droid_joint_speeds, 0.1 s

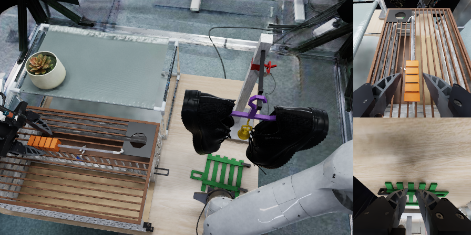R joints -16 -74 -48 -107 -46 39 58, 317 -67 26, 50 -5 -87, 9 100 0, 21. L joints -17 -11 49 -69 -39 -27 -70, 334 436 189, 2 -53 -85, -100 -1 -1, 50. Camera 86 33 928, 45 7 -89, 15 -99 0

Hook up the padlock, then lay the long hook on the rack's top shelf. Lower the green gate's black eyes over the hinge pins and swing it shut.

[-0.18, 0.04, 0.08, 0.15, -0.19, -0.10, 0.02, 0.74, 0.02, -0.02, 0.01, 0.01, 0.00, 0.02, 0.00, 0.87]
